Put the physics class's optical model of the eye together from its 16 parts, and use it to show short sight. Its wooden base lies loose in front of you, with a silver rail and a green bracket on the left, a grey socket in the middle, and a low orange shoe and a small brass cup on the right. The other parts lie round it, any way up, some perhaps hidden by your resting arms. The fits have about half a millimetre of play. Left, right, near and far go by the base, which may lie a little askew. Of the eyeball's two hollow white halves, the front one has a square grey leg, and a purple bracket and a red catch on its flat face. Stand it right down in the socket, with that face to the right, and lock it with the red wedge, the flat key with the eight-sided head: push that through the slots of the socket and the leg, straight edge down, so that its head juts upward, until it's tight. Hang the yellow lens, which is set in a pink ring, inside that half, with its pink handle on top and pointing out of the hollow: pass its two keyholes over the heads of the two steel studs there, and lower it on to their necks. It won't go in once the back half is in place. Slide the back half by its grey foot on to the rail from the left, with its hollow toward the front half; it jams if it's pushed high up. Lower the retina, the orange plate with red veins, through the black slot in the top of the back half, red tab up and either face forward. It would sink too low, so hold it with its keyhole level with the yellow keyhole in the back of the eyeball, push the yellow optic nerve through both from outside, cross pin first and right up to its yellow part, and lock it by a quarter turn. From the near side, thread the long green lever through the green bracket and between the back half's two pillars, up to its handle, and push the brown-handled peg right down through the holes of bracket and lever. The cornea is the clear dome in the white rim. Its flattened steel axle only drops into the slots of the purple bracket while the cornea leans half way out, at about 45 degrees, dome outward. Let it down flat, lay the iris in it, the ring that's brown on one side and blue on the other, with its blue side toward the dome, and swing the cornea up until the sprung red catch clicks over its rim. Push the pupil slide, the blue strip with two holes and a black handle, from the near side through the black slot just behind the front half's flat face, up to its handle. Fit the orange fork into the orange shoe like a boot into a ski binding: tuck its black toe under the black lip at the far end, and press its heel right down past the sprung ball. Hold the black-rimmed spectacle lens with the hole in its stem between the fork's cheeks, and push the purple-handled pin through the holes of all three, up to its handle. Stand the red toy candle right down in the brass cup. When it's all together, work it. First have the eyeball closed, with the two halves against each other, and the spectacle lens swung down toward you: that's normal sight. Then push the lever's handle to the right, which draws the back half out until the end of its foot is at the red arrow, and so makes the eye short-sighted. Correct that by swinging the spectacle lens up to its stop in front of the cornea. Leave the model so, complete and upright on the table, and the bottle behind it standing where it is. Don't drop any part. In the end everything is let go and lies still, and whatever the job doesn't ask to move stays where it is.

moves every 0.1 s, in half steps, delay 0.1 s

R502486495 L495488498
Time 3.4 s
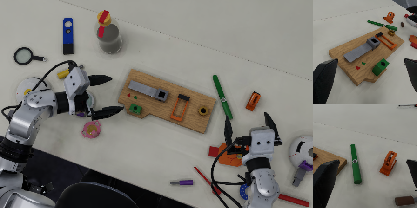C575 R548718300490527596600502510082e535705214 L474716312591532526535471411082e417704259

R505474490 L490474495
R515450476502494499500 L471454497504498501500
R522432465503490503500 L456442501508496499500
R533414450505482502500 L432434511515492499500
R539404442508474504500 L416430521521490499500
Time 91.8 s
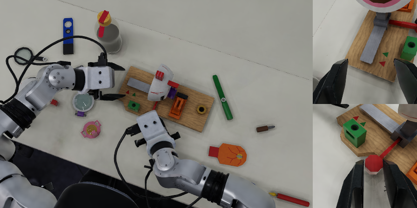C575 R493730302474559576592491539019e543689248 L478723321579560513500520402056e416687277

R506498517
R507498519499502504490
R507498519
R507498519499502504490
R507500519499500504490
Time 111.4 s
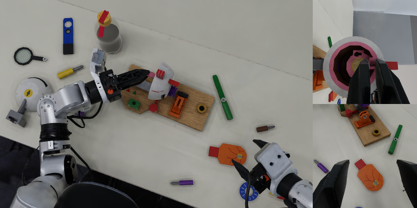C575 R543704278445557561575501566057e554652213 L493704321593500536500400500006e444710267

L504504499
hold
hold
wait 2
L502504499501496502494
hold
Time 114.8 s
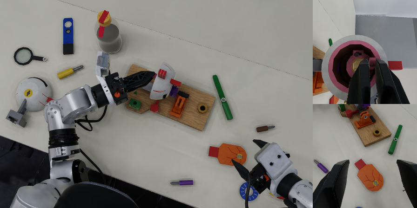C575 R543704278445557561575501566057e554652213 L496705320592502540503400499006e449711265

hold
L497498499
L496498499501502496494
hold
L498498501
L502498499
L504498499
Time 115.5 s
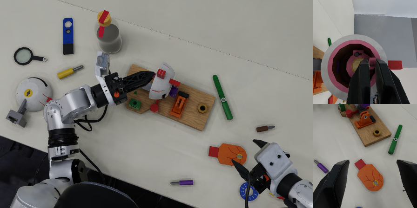C575 R543704278445557561575501566057e554652213 L496705320592501540501400499006e448711265

L503498497
L502496495
L502498495
L501500497
L502502499
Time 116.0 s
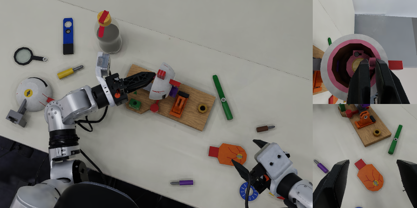C575 R543704277445557561575501566057e554652213 L496705320592501540502400499006e449711264

L503502501
L501502504
L501500504
L501498502
L501496502
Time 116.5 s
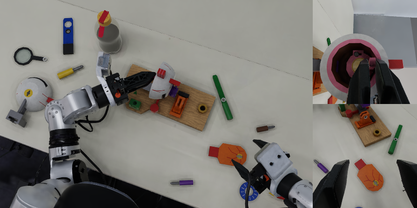C575 R543704277445557561575501566057e554652213 L497705320592500539501400499006e449711264

L500494500
L499494498
L499496496
L498498494
L502500495
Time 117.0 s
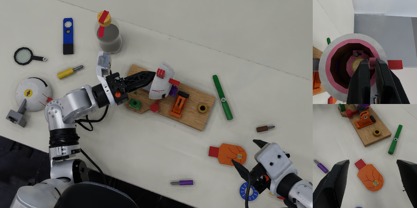C575 R543704277445557561575501566057e554652213 L496704320592501539501400498006e449711265

L506500498
L506502498
L504502499
hold
hold
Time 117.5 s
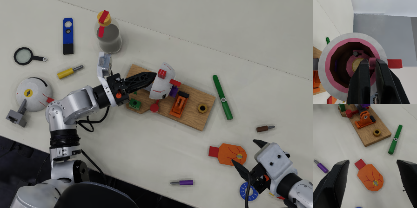C575 R543704277445557561575501566057e554652213 L497704320592500539501400498006e449711264

hold
hold
L502506499
L500508500499500503494
L499512498
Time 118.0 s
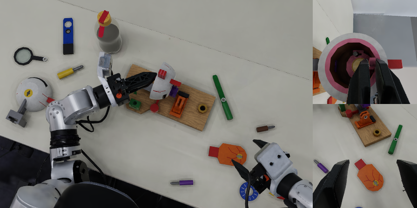C575 R543704277445557561575501566057e554652213 L497704320592500540501400498006e449711264

L499516498
L500512500
L500508500
L498506501
L498506501
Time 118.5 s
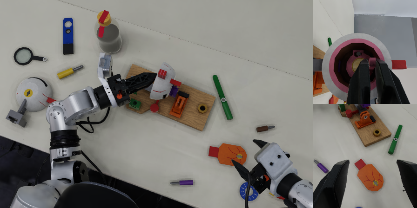C575 R543704277445557561575501566057e554652213 L497706320592500540501400498006e449711264

L498506501
L498506501
L500504500
hold
hold
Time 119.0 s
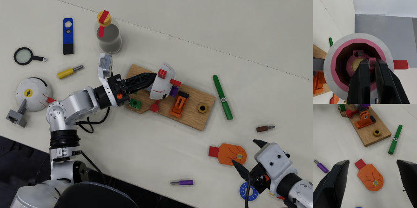C575 R543704277445557561575501566057e554652213 L497706320592501540502400499006e449711264

hold
hold
L499502498
L501502496
L501502496
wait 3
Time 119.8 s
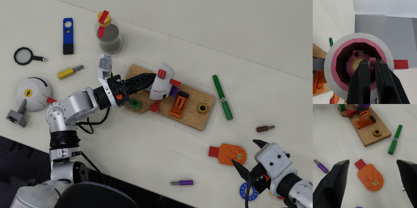C575 R543704277445557561575501566057e554652213 L497706320591501540501400499006e449711263

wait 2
L499502498501502502514
L499502498500502500513
L500502500500502500511
L498496505
L498496505
L499494504
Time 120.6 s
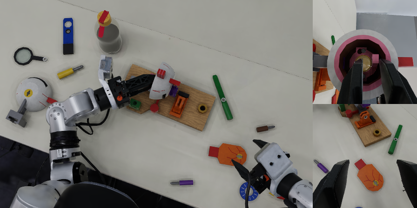C575 R543704277445557561575501566057e554652213 L497707319592502539502400499019e449711263

L501494502
L486496496
L473498488
L457496481503502501500
L450496479503506503500
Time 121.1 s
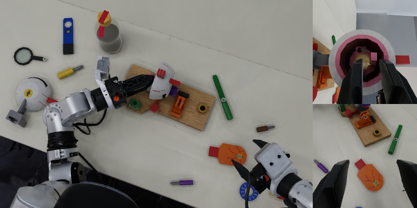C575 R543704277445557561575501566057e554652213 L493707317592503538504400499019e445711264

L454498482508514512500
L462502488510522518500
L471510489512528523500
L475510490512532523500e439464543
L475516490513532525500e440456540
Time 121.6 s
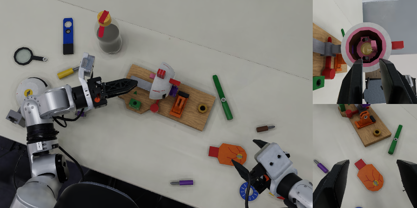C575 R543704277445557561575501566057e554652213 L484708315597514522518403486019e435706270

L474518492512532528500
L478516491511532526500
L472518493512530528500
L468522494512528530500
L469520496514528529500e459432527
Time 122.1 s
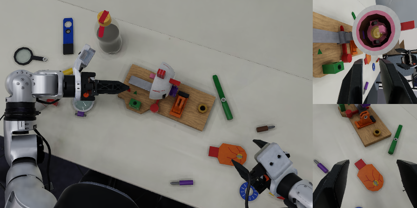C575 R543704277445557561575501566057e554652213 L480710313595531502530409471019e427696278

L470518498514528529500e467430526
L471516497516530526500
L473516497514530527500
L468516501516528528500
L465516502516528528505
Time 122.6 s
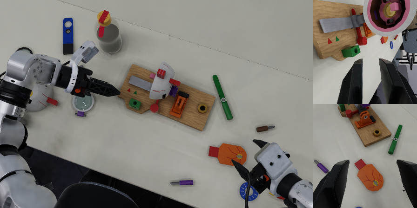C575 R543704277445557561575501566057e554652213 L474713311585551484539421453019e422683283

L463516504516528528500
L463514504518528528500
L463512504518526528500
L464510506520526527500
L467508508520528527500
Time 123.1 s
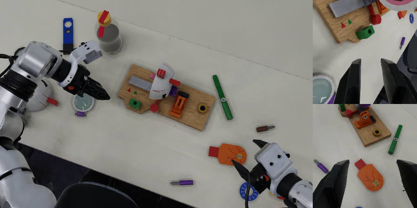C575 R543704277445557561575501566057e554652213 L467716310566570472540436434023e423676286

L467508508521528529505
L465506508521530529505
L465506508520530527505
L465506508520528527500
L467504508522528526500
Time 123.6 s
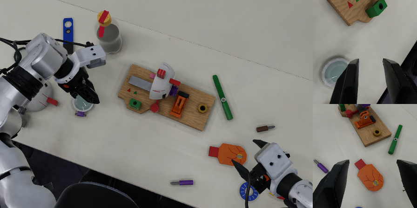C575 R543704277445557561575501566057e554652213 L461719309544584467534451420029e424671287

L469502509522528526500e498470501
L470502511522530526500e500468500
L469504509519530525500
L470508506519530525500
L468506511522530526500
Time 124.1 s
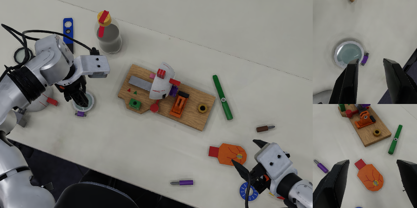C575 R543704277445557561575501566057e554652213 L454721308518594470521466408029e424667288

L471502514524530526500
L471502514524530526500
L472500516524530526500
L472500516524530526500
L472500518526530525500
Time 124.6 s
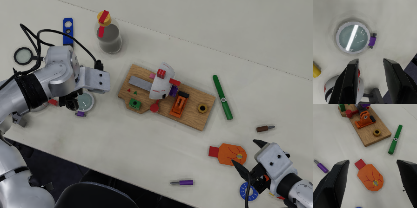C575 R543704277445557561575501566057e554652213 L447723308492598480503480402029e424665287

L472500516526530525500e499480498
L474500517526530525500e502480499
L473500514522530526500
L472504510519530525500
L476500517523530524500
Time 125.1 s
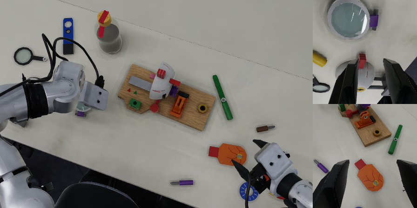C575 R543704277445557561575501566057e554652213 L440725307468595497479490403029e424662287

L488498519520522514500
L490496520519518512500
L494496519517518511500
L491496518517520513500
L496496518516516509500
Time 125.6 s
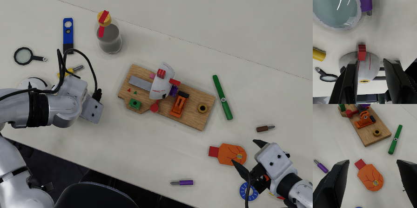C575 R543704277445557561575501566057e554652213 L435726307457590509467493406029e424662287

L496496518516516509500
L497496520516518509500
L500494519515514507500
L507494519513508502500
L510492518510504499500
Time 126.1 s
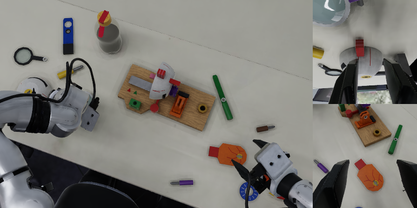C575 R543704277445557561575501566057e554652213 L433726308452586516459495409029e425662288

L510492518509502497500
L510494518507502495500
L510494518507502495500
L509494514507502495500
L505496509
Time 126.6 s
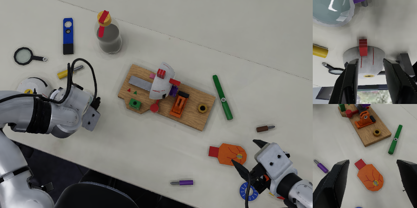C575 R543704277445557561575501566057e554652213 L434725309454587519458498409029e425662288

L502498506
hold
hold
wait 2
L495514504499498503500
L491526510499496503500
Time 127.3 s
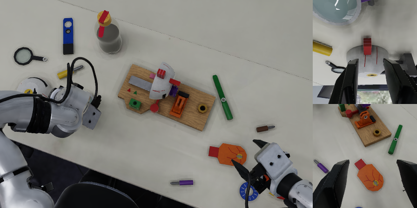C575 R543704277445557561575501566057e554652213 L434726310454587520458499409029e425662288

L491526510
L494522508
L498520505
L497520503
L499516503500498500500
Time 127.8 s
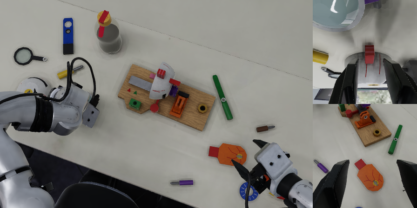C575 R543704277445557561575501566057e554652213 L432732311453586519460498409029e425666288

L499514503
L499514503
L496516501
L500512500
L502506499498500501490
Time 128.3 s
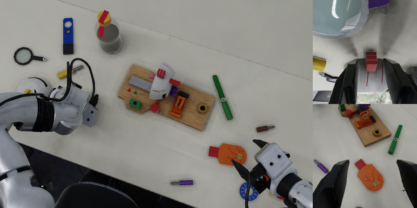C575 R543704277445557561575501566057e554652213 L431734312453586519460499408028e426668288

L503502497498500501490
L503502497498500501494
hold
hold
hold
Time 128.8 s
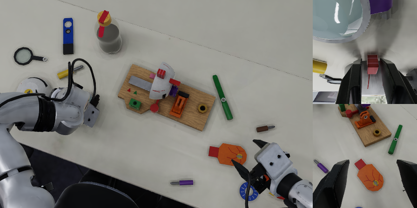C575 R543704277445557561575501566057e554652213 L432734312453586519460498408020e426668289

L497500499500500500479
L498500501500500500479
L500500500500500500489
L497500499500500500489
L499500498500500500489
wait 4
L498484501
L500470500
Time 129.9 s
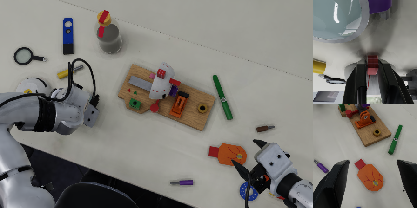C575 R543704277445557561575501566057e554652213 L432734312452586519460499408012e425667288

L504456501502504495490
L511452500503508490490
L520456502506516481490
L530462502510524473490
L537466502512528468490
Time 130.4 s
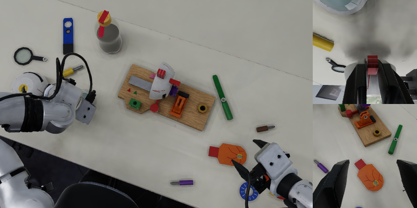C575 R543704277445557561575501566057e554652213 L432725312461589523457505410012e420661284

L544464506515532465490
L547464507515532465490
L547462507515532465490
L549462506515534465490
L548464504515532465490
